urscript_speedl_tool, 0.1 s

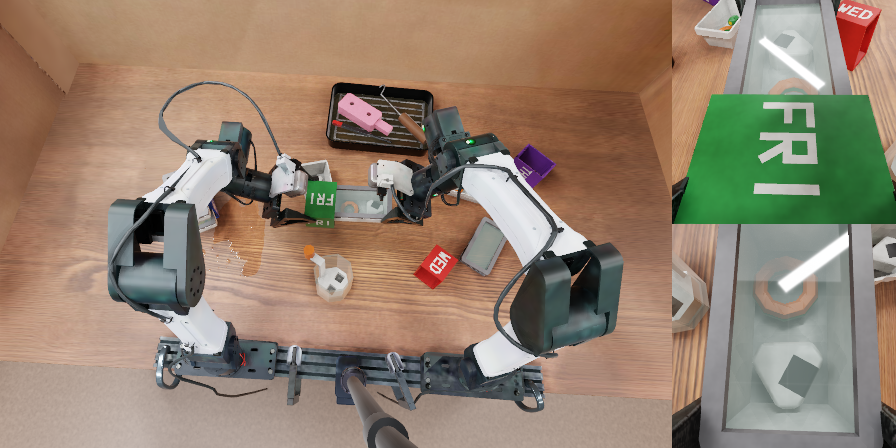R 115 703 321, -56 83 3, 5 -1 100, 70. L -41 714 330, 89 46 -5, -7 1 -100, 81. Camera 858, 1 93 37, 100 -1 0

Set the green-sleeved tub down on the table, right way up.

speedl(in_tool([0.002, -0.005, 0.012, 0.01, 0.08, -0.04]), a=5) # right
rq_move(175) # right
speedl(in_tool([0.009, 0.001, 0.002, -0.02, 0.02, 0.01]), a=5) # left
rq_move(148) # left
